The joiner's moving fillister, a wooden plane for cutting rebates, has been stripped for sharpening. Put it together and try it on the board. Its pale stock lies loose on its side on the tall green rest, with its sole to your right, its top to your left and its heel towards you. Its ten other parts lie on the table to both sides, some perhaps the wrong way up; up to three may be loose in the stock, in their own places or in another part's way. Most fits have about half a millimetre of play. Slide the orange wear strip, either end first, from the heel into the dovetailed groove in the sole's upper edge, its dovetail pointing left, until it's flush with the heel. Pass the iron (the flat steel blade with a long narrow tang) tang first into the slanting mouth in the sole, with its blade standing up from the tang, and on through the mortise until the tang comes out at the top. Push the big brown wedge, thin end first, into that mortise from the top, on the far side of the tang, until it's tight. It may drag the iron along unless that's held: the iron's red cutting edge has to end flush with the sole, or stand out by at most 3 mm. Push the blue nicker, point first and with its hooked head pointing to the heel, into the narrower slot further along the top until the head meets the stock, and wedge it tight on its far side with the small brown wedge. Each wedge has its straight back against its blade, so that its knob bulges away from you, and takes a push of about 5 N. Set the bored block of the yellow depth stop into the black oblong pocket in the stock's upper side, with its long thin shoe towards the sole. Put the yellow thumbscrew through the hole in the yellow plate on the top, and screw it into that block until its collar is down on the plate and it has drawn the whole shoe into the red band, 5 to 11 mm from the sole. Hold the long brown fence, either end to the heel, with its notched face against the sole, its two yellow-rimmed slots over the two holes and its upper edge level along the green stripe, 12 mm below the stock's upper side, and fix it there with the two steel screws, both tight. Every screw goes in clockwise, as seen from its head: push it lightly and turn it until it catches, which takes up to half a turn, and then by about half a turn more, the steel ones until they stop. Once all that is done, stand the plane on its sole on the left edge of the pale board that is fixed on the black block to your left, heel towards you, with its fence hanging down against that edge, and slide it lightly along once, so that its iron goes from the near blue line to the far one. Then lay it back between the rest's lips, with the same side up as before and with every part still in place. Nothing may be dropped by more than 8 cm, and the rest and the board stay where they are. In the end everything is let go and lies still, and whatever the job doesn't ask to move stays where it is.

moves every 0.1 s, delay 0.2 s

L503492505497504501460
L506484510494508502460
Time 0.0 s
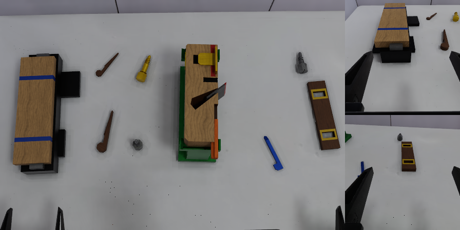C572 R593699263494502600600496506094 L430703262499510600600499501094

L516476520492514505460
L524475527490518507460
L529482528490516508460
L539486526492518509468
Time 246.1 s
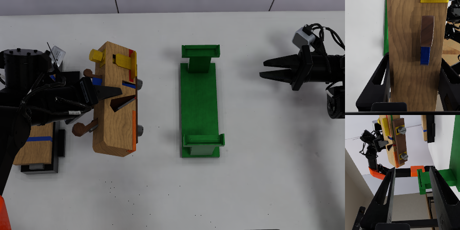C572 R548700336400500500500598483040 L469681313571562535563423508046

L470484497506499509490
L468486496506500510490
L470487496506499509490
L470489497506499509490
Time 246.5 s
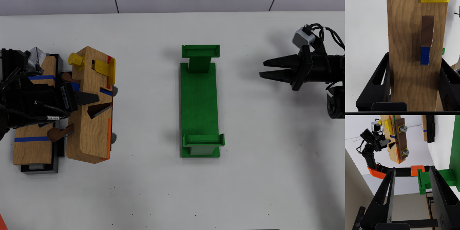C572 R548700336400500500500598483040 L458681309561572534575434507046

L468490495506500511490
L471491496505499510490
L471492496505499510490
L468494495505501512490
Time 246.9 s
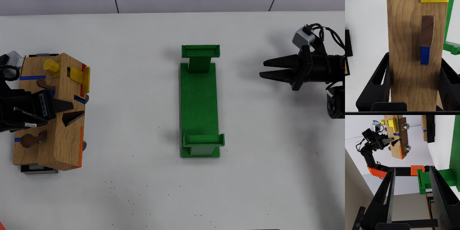C572 R548700336400500500500598483040 L443683306546582533586449508046

L470495495505499511490
L471497496505499510490
L469499494506500512490
L470498494505499511490
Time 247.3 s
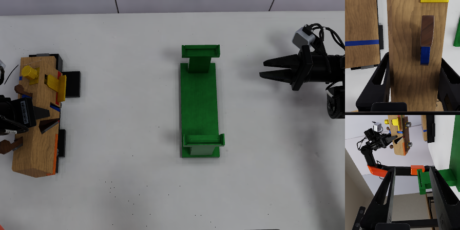C572 R548700336400500500500598483040 L432685304534588532592462506046

L471500494505499511490
L470502495506500513490
L469504494505499513490
L474505495505499510490
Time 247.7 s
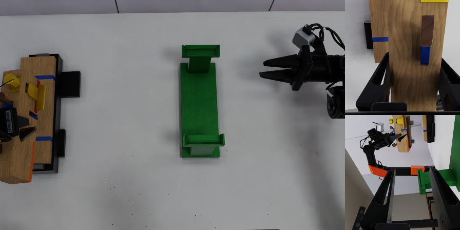C572 R548700336400500500500598483040 L418690300517593531598480505046

L480505497506499508490
L483504498505499508490
L486501499505500507490
L490497500506500505490
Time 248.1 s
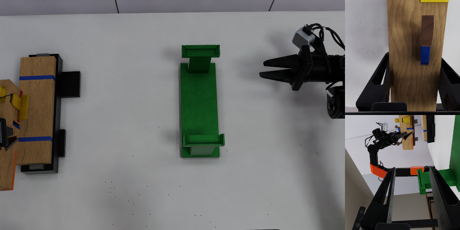C572 R548700336400500500500598483040 L410695298507595531599490506046

L493497501506500504490
L495496502506500504490
L495496503506500503490
L496496503506500503490
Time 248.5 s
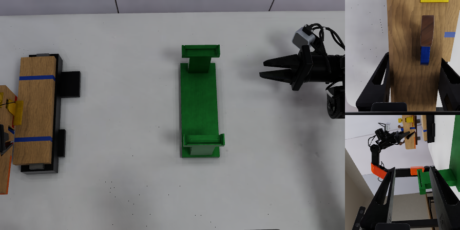C572 R548700336400500500500598483040 L407699297503595531600495505046

L496496503505500503490
L496496503505500503490
L496494504506500503490
L497492504506500503490
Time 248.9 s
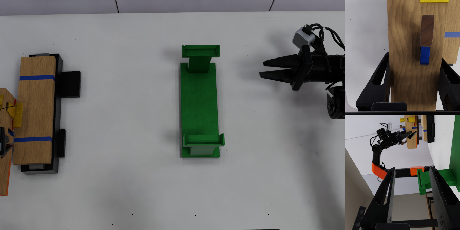C572 R548700336400500500500598483040 L406702296502595531600497505046

L498489503506500502490
L499489504506500502490
L499489504505500502490
L499489505505500502490
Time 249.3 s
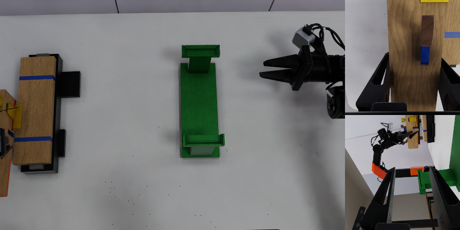C572 R548700336400500500500598483040 L405703296501595531600497506046

L499490504505500502490
L499493503503500501490
L500496502
hold
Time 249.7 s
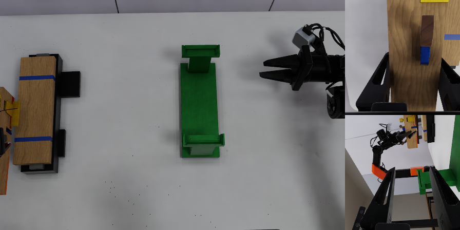C572 R548700336400500500500598483040 L405700297499594534600499505046

hold
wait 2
L501508502501501500490
L502514504502501500490
L502513503
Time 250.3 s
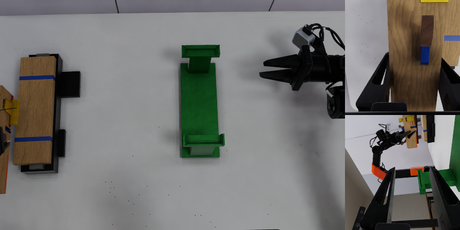C572 R548700336400500500500598483040 L405700298499593536600499505046

L502512500
L501511500
L502511499
L502507499
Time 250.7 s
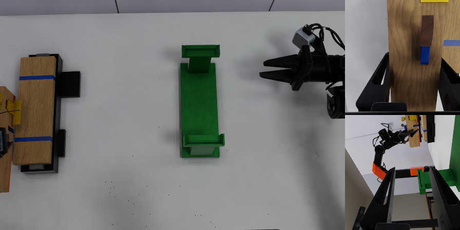C572 R548700336400500500500598483040 L405705299499593537600499506046

L502505500
L501505501
L502505500
L503504499
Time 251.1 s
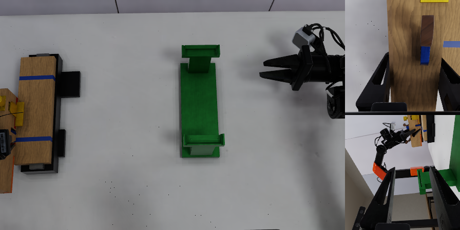C572 R548700336400500500500598483040 L405707298499593537600499506046

L505502499
L506501499
L505501499
L503501499
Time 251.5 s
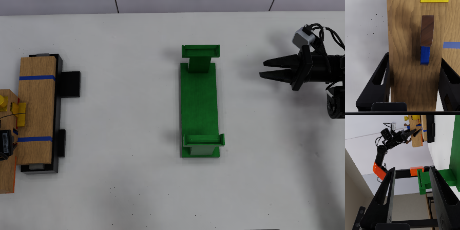C572 R548700336400500500500598483040 L406708298499593537600499506046

L502501499
L502501499
L502501500
L502501500
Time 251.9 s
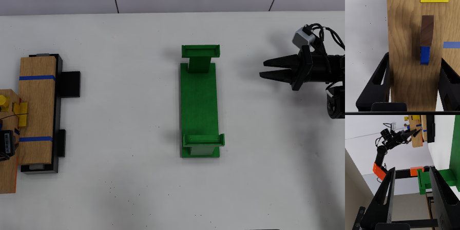C572 R548700336400500500500598483040 L407708298499593537600499506046

L502501500
L501501500
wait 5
L501501508
L500501517
L500501524
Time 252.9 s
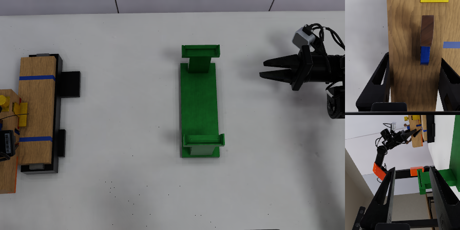C572 R548700336400500500500598483040 L407708299498593537600500506046

L500501526
L500500525
L500500525
L500500525
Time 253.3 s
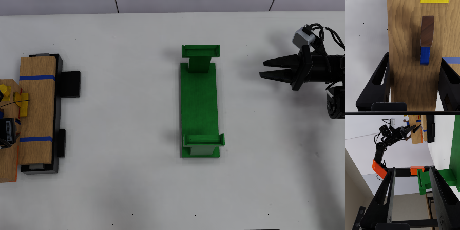C572 R548700336400500500500598483040 L406708307499593537600499506046

L500500525
L500499525
L499499526
L499499526
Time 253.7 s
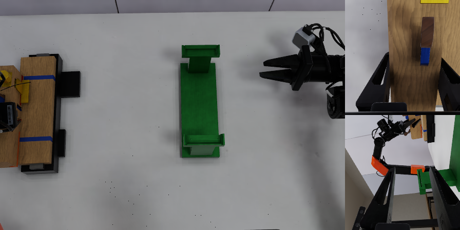C572 R548700336400500500500598483040 L406708315499593536600499506046

L499499526
L500499525
L500499525
L499499525
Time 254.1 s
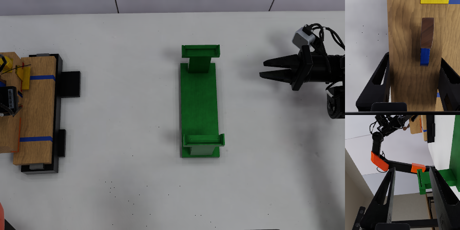C572 R548700336400500500500598483040 L406708322499593536600499506046

L499500526
L499500525
L499499523
L500499516
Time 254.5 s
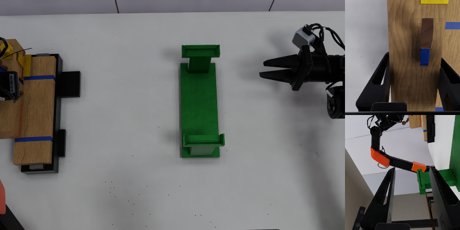C572 R548700336400500500500598483040 L405708331499593536600499506046

L500499514
L500499513
L500499513
L500499510
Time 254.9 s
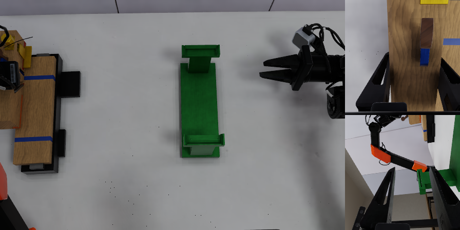C572 R548700336400500500500598483040 L405708336499593536600499506046

L500499510
L500499511
L500499511
L500499510
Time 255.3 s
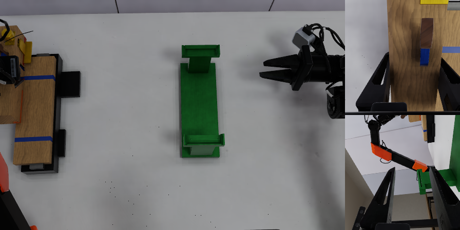C572 R548700336400500500500598483040 L405708338499593536600499506046

L500499507
L500499505
L500499503
L500499503
